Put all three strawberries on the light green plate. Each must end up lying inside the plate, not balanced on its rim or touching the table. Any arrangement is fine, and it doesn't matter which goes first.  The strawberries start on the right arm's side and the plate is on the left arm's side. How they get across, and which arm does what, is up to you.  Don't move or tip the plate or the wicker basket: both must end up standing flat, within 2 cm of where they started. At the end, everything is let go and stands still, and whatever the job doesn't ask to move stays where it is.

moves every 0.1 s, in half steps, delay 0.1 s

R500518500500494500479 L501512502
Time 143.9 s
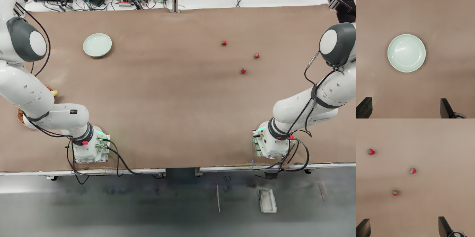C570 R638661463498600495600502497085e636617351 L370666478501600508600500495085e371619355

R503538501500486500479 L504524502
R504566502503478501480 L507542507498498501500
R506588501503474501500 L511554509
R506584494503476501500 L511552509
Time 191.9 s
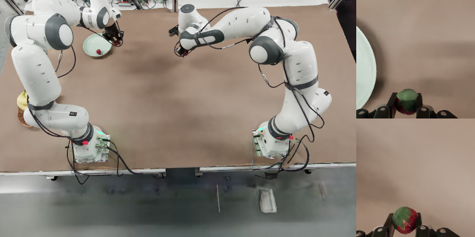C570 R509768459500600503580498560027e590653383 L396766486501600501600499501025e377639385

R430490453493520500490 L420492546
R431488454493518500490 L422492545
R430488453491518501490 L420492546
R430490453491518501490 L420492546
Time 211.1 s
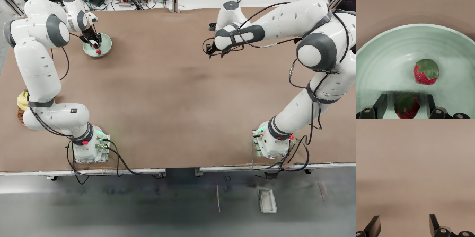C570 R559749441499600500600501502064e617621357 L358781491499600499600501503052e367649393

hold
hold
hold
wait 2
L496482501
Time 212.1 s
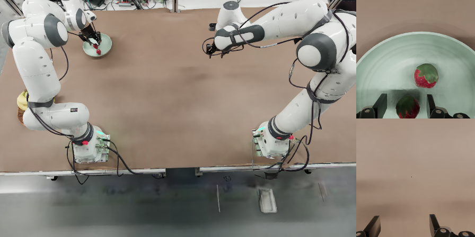C570 R559749441499600500600501502064e617621357 L358774494500600501600500503053e366646391

L511342459498502501512
L514352448497502502510
L513370436
L512406435
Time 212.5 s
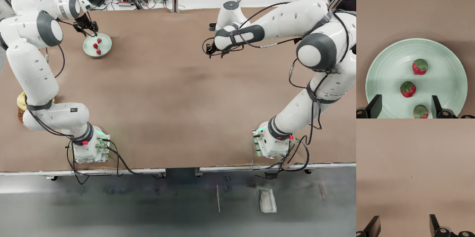C570 R559749441499600500600501502064e617621357 L359755493501600502600499502064e366639385

L510436438
L508464447
L506482455
L505490461
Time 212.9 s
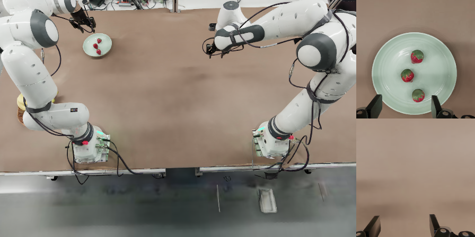C570 R559749441499600500600501502064e617621357 L360748490501600502600499502064e367634380

L503490465
L502488467
L502488470
L501488473
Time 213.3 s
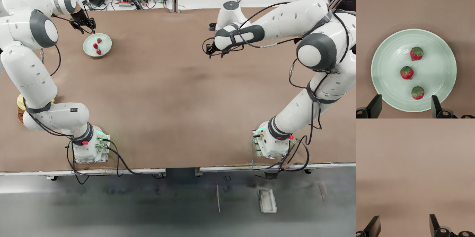C570 R559749441499600500600501502064e617621357 L360749489501600501600499502064e367634379

L502488474
L502488477
L502488477
L501490480
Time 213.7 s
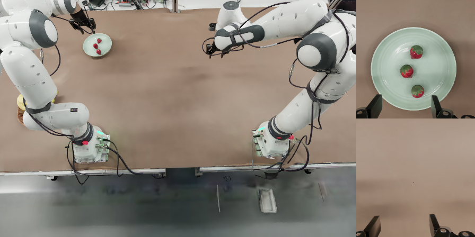C570 R559749441499600500600501502064e617621357 L361748488501600501600499502064e367633379

L501492483
L499494484
L497494485
L498494487
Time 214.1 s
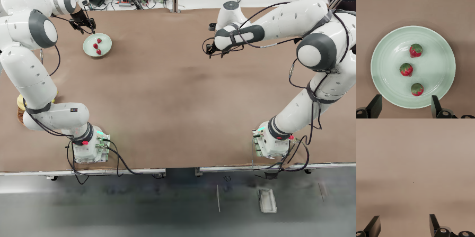C570 R559749441499600500600501502064e617621357 L361748487501600500600499502064e367632378

L499494488
L499494491
L498496494
L497498495
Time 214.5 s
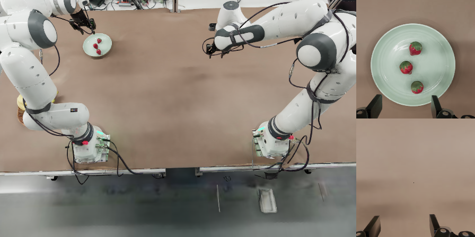C570 R559749441499600500600501502064e617621357 L361747486500600500600500501064e367632377

L495500496
L495500496
L496498498
L496498498
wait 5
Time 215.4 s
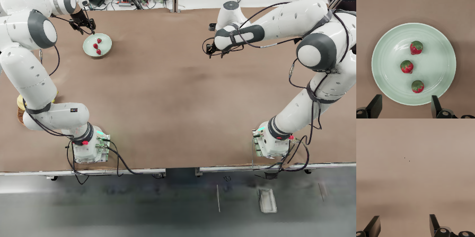C570 R559749441499600500600501502064e617621357 L361747486500600500600500502064e368632377

hold
hold
hold
hold
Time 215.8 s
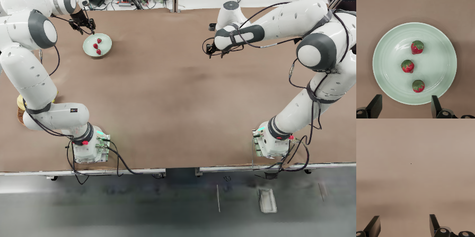C570 R559749441499600500600501502064e617621357 L361747486499600500600501502064e368632377

hold
hold
hold
hold
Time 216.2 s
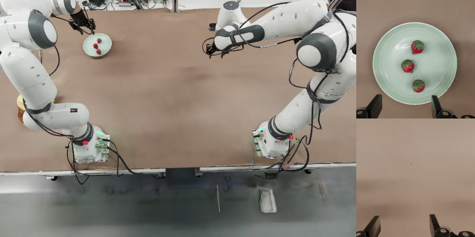C570 R559749441499600500600501502064e617621357 L361747486499600500600501502064e368632377

hold
hold
hold
hold
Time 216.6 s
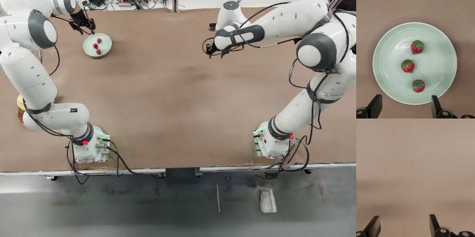C570 R559749441499600500600501502064e617621357 L361747486499600500600501502064e368632377

hold
hold
hold
hold
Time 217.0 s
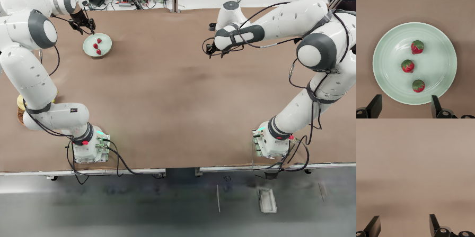C570 R559749441499600500600501502064e617621357 L361747486499600500600501502064e368632377

done
